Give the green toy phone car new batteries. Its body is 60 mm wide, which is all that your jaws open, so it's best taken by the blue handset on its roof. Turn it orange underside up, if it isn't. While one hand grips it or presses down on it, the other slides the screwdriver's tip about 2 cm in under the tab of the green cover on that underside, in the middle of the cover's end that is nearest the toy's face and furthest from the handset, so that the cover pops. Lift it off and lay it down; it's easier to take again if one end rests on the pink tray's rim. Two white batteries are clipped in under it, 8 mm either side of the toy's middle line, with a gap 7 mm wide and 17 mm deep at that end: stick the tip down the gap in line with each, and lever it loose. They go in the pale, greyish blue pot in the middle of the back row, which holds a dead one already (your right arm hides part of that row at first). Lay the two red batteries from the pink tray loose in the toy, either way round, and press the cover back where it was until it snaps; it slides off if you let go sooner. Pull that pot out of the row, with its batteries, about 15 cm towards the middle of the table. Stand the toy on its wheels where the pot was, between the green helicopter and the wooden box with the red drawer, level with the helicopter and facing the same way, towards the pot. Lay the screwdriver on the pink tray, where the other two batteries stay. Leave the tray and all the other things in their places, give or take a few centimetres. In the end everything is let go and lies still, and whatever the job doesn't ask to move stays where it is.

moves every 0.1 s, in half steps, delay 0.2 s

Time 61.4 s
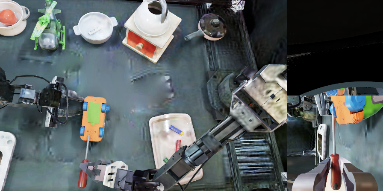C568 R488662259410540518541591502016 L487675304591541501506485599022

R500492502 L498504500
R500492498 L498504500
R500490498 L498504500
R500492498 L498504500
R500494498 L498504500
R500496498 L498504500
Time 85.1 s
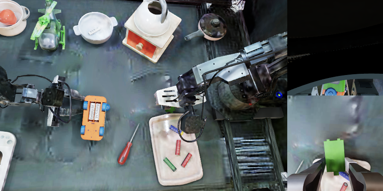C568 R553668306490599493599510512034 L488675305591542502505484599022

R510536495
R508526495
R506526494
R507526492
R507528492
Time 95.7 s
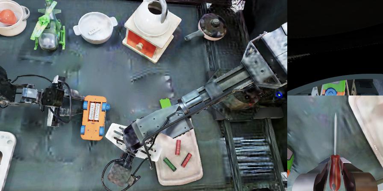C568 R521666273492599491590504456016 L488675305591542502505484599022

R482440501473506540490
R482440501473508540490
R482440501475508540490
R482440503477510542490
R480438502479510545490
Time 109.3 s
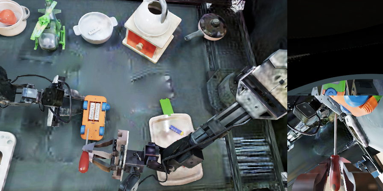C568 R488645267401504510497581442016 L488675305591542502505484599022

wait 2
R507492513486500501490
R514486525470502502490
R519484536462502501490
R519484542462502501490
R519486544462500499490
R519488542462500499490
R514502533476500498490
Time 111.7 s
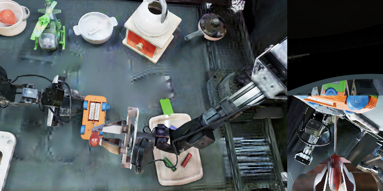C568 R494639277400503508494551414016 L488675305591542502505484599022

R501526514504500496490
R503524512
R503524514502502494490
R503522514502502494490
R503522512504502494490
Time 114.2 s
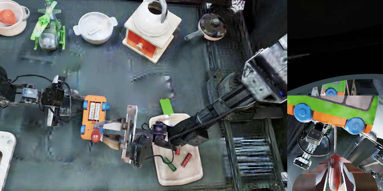C568 R494646281400504509495554416016 L488675305591542502505484599022

hold
R500502504
hold
R500502504
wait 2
R498504498508500497490
R498508496518500497490
R498508494522502498490
R498510494524502498490
R498510496524502496490
R496510496524502496490
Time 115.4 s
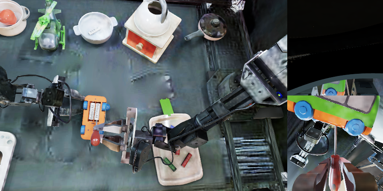C568 R494647279400504509496563422016 L488675305591542502505484599022

R496512494524502496490
R496512494524502498490
R496512496524502498490
R496512496524504498490
R498514498524504496490
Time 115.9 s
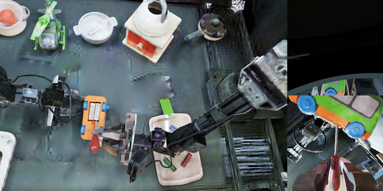C568 R494649277401504510497576435016 L488675305591542502505484599022

R498512494522502498490
R497506492520502500490
R497506492520502500490
R497504492520502500490
R497502490520502500490
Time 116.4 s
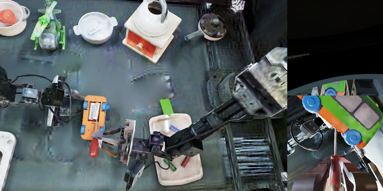C568 R493653276401505513499588453016 L488675305591542502505484599022

R495498488520502500490
R495494484520502502490
R496488478516500501490
R498482474512498503490
R496476468506496504490
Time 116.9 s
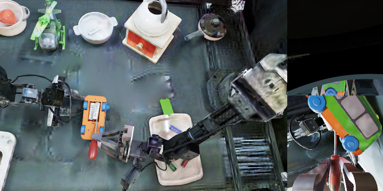C568 R493656277402506516501595468016 L488675305591542502505484599022

R497470460502496506490
R498462450493494508490
R498460444487492509490
R498452448473492510490
R499444454463492511490
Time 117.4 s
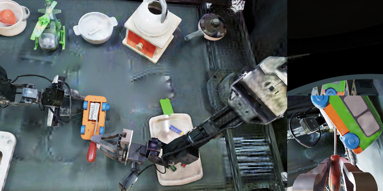C568 R493655274402507518501595469016 L488675305591542502505484599022

R503436458455492513490
R503432458453490513490
R505442460467490512490 L500500504
R505452460483490509490 L500500504
R505460466491492509490 L500500506
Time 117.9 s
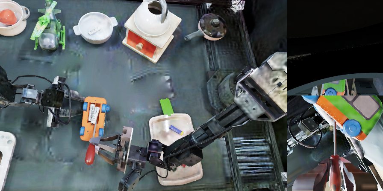C568 R492650272402508516498584445016 L488675305591542501506484598022

R505460466493492510490
R505460466493492510490
R507462466493492508490
R504468474495494508490
R499476488498496506490
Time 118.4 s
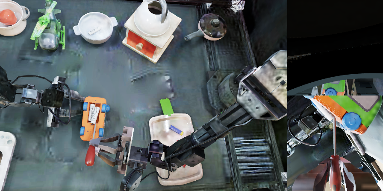C568 R493648269401507514498582443016 L488675305591542502506484599022

R496484500
R496490502
R496494504
R498496504
hold
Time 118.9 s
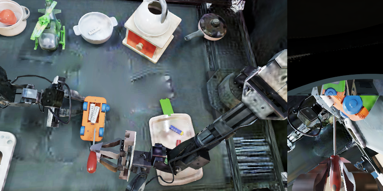C568 R493645267401505511498582442016 L488675305591542502505484599022

hold
hold
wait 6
R495494512486500501490
R490486523470502502490
R487484535464502501490
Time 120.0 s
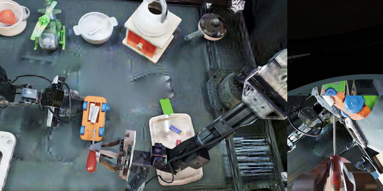C568 R493645267401505511497580440016 L488675305591542502505484599022

R489486539462502501490
R491486537462500501490
R491486535462500501490
R496498524478500498490
R499510512494500498490
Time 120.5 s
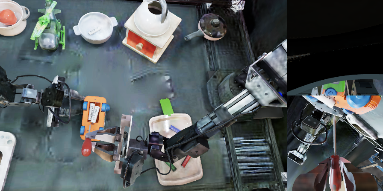C568 R489639275401505511493556417016 L488675305591542502505484599022

R504520504
R506524502
R506528506
R503528508
R501532508
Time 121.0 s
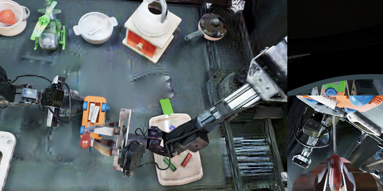C568 R489639276401505511493552415016 L488675305591542502505484599022

R504536506
R504536504504500494490
R504534504504500494490
R504530506504500494490
R503530508504500494490
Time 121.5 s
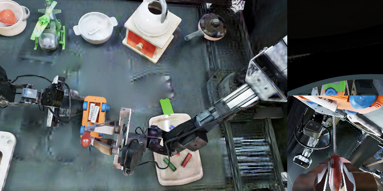C568 R489639277401504511493552415016 L488675305591542502505484599022

R503530510504500494490
R503528508504500494490
R503526508504500494490
R505526508502500494490
R505524508
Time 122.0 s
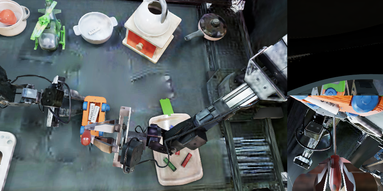C568 R489640278401505511493552415016 L488675305591542502505484599022

R503522508
R503520508
R503518508
R504518506
R504516504
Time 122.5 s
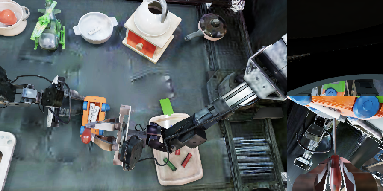C568 R489641280401505511493552415016 L488675305591542502505484599022

R504522504
R504526506504500496490
R504530506506498496490
R503536508506500496490
R505544508506500494490
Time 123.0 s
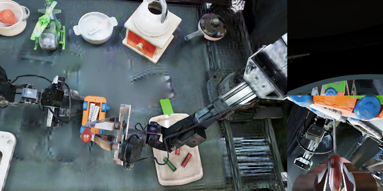C568 R489641280401505511493552415016 L488675305591542502505484599022

R505546508506500494490
R506542506504500494490
R504538506505502492490
R506538506505502492490
R506538506505502492490
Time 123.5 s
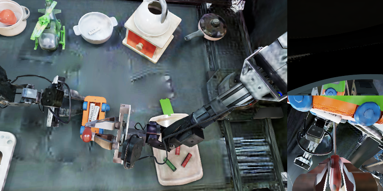C568 R489642280401503510493553416016 L488675305591542502505484599022

R506536506505500492490
R506538504505500490490
R504530506503502492490
R504518502
R504514500
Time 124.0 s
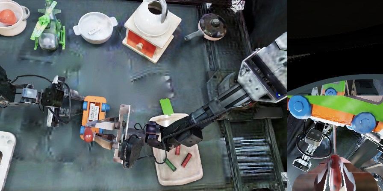C568 R489645281401505511494554416016 L488675305591542502505484599022

R502512502
R502508502
R500508502
R500508502
R500506500
R500506500
R500506502
R500506502
R500506502
R500506502
R500506502
R500506502
R500508498508500497490
R498508496516500497490
R498512494522502496490
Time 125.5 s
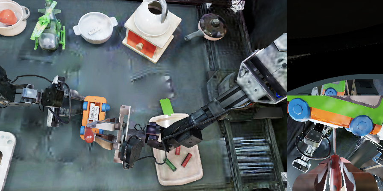C568 R490646281401505511494556417016 L488675305591542502505484599022

R496508494522502498490
R496508494522502498490
R496508494520502498490
R496508498520504498490
R494508498520504498490
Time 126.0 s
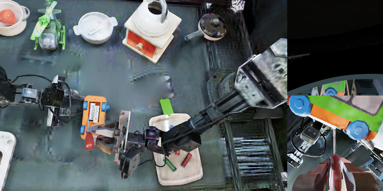C568 R490649278401506511496571429016 L488675305591542502505484599022

R494506498520504498490
R494506496520504500490
R494506496520504500490
R494504498520504500490
R494502498520502500490
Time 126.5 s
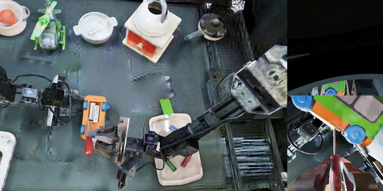C568 R489652276401506514498583444016 L488675306591542502505484599022

R494502498522502500490
R494500496522504500490
R494498496520504500490
R494496494520504502490
R492494493520502502490
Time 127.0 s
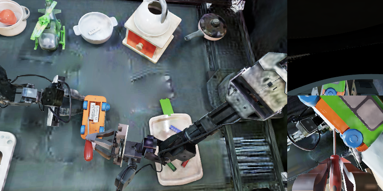C568 R489654275401507516500591459016 L488675306591542503505484599022

R493488489516502501490
R493480485512502503490
R493474481506502504490
R492468477502500506490
R493462465491498507490
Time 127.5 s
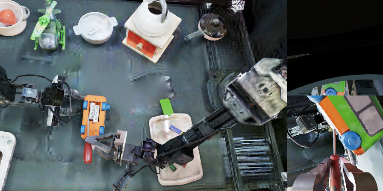C568 R489656275402507519502596472016 L488675306591542502504484599022

R493458457485496509490
R495448456473494512490
R495440462463494513490
R497434466455494515490
R497428466451492514490 L502500504
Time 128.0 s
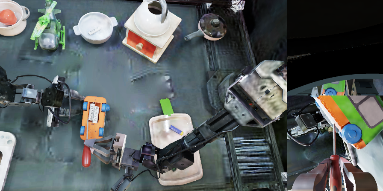C568 R488654272402508520500593462016 L488675305591542501506484599022

R498438468465492511490 L502500506
R500448472481492511490 L499500508
R500458476491494509490 L499500508
R500458476493494510490 L502500506
R500460476493494510490 L502500506
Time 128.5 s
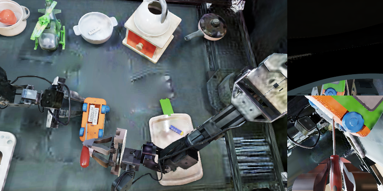C568 R488650271402510518498584446016 L488675304591542501507484598022

R500460476493494510490 L499500508
R499464482497496508490 L500500504
R496472494498498506490
R494480500
R496488502
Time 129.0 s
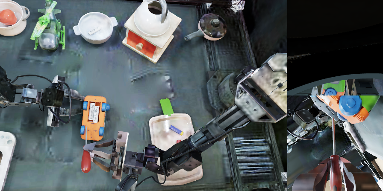C568 R489647267401507514498582443016 L488675305591542502505484599022

R496494504
R498496504
hold
R500500504
R500502504
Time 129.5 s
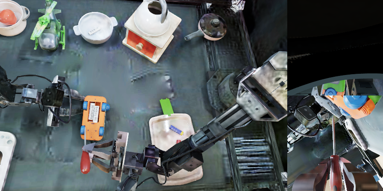C568 R488645267401506514497582443016 L488675305591542502505484599022

R500502504
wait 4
R503494512486502497490
R504486524472504496490
R505482535462506493490
R507488541461506491490
R509490539459506491490
R511490539461506491490
R510502525474504494490
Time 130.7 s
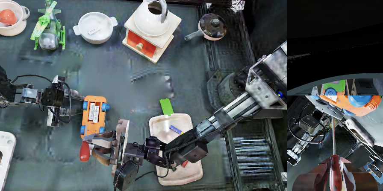C568 R489640273402513516496564423016 L488675305591542502505484599022

R507514515490500495490
R506522506
R506522504
R506524506
R506528506
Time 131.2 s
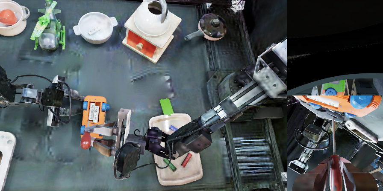C568 R489640277403516515496555417016 L488675305591542502505484599022

R504528506
R504532506
R504532506
R504532504
R506532506502500494490
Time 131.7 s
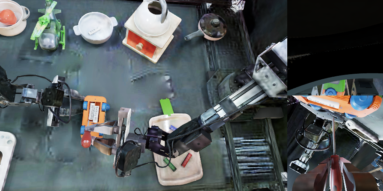C568 R489640278402515515496554416016 L488675305591542502505484599022

R506530506
R505530508
R503528508
R505528508
R505526508
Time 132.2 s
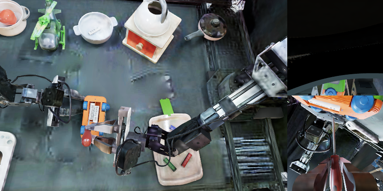C568 R489641279402515515496555416016 L488675305591542502505484599022

R505524508
R503522508
R503520508
R505520508
R506518506
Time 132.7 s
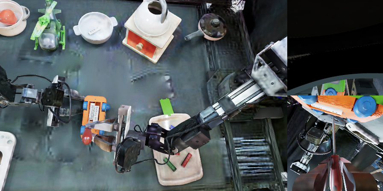C568 R489641280402516515496555417016 L488675305591542502505484599022

R506516504
R504520502
R504528504
R504530506502500496490
R505538508504500496490
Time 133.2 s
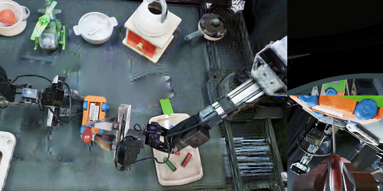C568 R489641280402515515496555416016 L488675305591542502505484599022

R505544508506500494490
R505548508506500494490
R506542506505500492490
R506536504505500492490
R506534504503502492490
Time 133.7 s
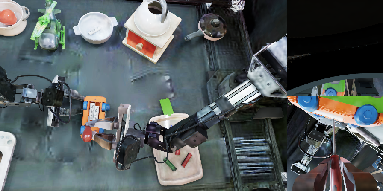C568 R489643281402514515495556417016 L488675305591542502505484599022

R506534504503502492490
R506536504503500492490
R506534504503500492490
R506530502502500494490
R506520502
R504514502
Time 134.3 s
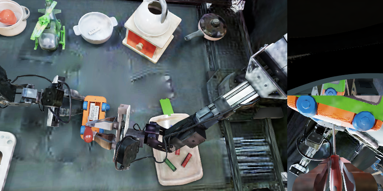C568 R489646281402516515496557418016 L488675305591542502505484599022

R504512500
R502510500
R502510502
R502508502
R502508500
R502508502
R502508502
R502508502
R502506500
R502506502
R502506502
R502506502
R502506500
R502506500
R502506502
R502508498508502497490
R500510494516502495490
R501510492522502496490
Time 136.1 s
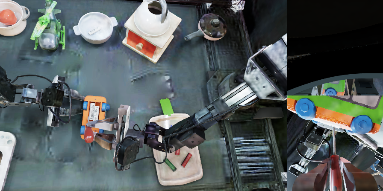C568 R490646281402515515496558419016 L488675305591542502505484599022

R498510494522502498490
R498510494522502498490
R496508494522504498490
R496508496522504498490
R494506496520504498490
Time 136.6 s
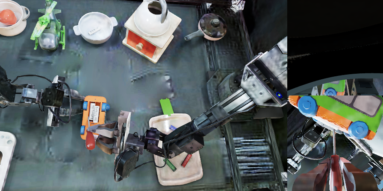C568 R490649279403515518498572431016 L488675305591542502505484599022

R494506498520504498490
R494504496520504500490
R494504496522504500490
R494504496522504500490
R494502498524504500490
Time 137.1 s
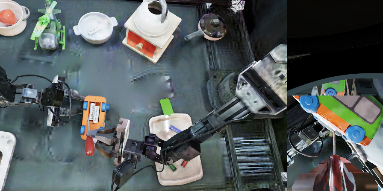C568 R490652277403514521500583444016 L488675305591542502505484599022

R494500496524504500490
R494498498522504500490
R494494500522504502490
R494492496522504502490
R492490495522504502490
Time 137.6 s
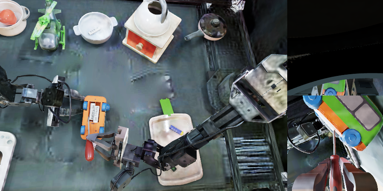C568 R490655276404512524502592461016 L488675305591542502505484599022

R493484491518504503490
R493478489514504503490
R493472483508502505490
R492466477504502506490
R492458469495500508490
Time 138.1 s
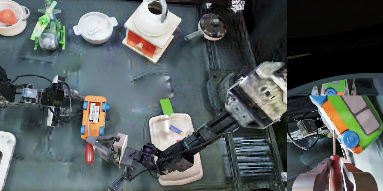C568 R490657275405512528504596473016 L488675305591542502505484599022

R491452459489498509490
R493444457475496510490
R497436458465494513490 L500500504
R497428462455494515490 L501500508
R499426462453492514490 L501500508
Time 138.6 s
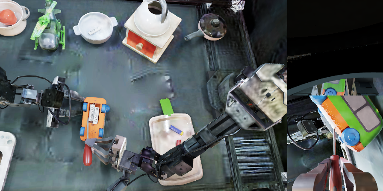C568 R489654273405514529502592461016 L488675304591542501506484599022

R499436466467492512490 L499500508
R500444470483492511490 L501500510
R500454474493494510490 L501500510
R500458476495494508490 L499500510
R500458474495494508490 L501500510
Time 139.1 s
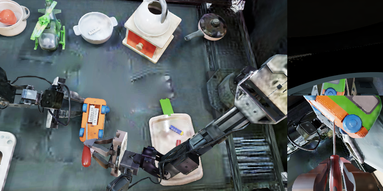C568 R489651271405517526500585447016 L488675304591542500507484598022

R500458476495494508490 L501500508
R499462482497496508490 L500500504
R496470494499498508490 L500500494
R494480502 L501500488
R494486504 L499500490
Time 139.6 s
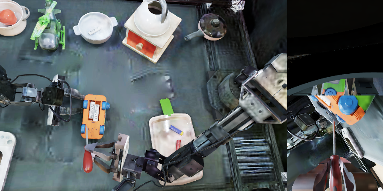C568 R490647268404515522500584446016 L488675306591542503504484599022

R494492504 L501500492
R496494504 L501500492
R498498504 L498502494
R498500504 L500500496
R498500504
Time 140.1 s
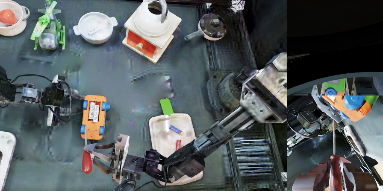C568 R489646268403514522499584446016 L488675306591542502505484599022

hold
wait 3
R503494512484504497490
R504488524468506494490
R503482536458508493490
R507488541459508491490
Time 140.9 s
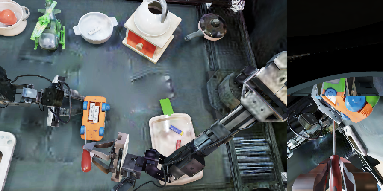C568 R489643270404517523498576435016 L488675305591542502505484599022

R509492541461508491490
R509492537461508489490
R508504527475504492490
R507516515488502495490
R508524507
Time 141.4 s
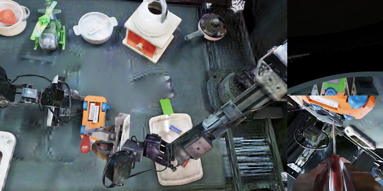C568 R489639276406527522497556417016 L488675305591542502505484599022

R508526505
R508528505
R506530506
R505532508504500494490
R505536510504500494490
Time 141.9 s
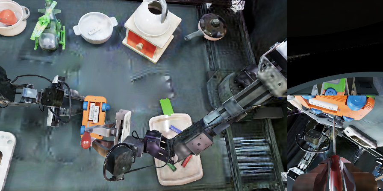C568 R489640277406527522496554416016 L488675305591542502505484599022

R505534508504500494490
R506534506504500494490
R506532506504500494490
R505532508505500492490
R505532510505500492490
